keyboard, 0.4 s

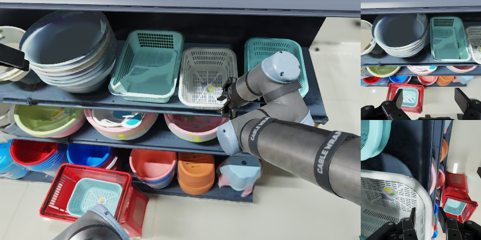R 115 662 466, -33 90 30, -7 29 -95, 42. L -357 317 331, 3 86 50, 100 2 -9, 87. Camera 744, -3 85 52, 100 4 0

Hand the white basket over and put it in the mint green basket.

R> d1 x39 L> d36 f21 w11 i2 e10 j2 x40
